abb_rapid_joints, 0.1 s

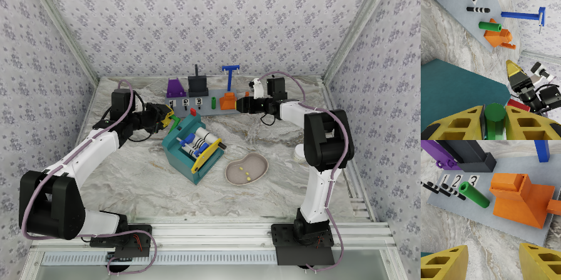R joints 9 117 76 -2 -36 7, 497 -126 100, 49 67 -56, 45 -74 -49, 40. L joints -12 81 54 -10 34 -73, 373 143 200, 55 -66 -51, 40 -33 85, 15. Camera -112 -3 855, 50 1 -86, 0 -100 -1
T_ROB_R: MoveAbsJ [9.3,117.5,76.3,-2.2,-36.0,7.4], vmax, fine, tool0;
T_ROB_R: g_MoveTo 40.0;
T_ROB_L: MoveAbsJ [-11.6,81.4,54.0,-9.9,34.0,-72.5], vmax, fine, tool0;
T_ROB_L: g_MoveTo 14.7;

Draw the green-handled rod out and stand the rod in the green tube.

T_ROB_R: g_MoveTo 40.4;
T_ROB_L: MoveAbsJ [-9.4,78.7,45.7,4.8,38.8,-75.5], vmax, fine, tool0;
T_ROB_L: g_MoveTo 0.0;
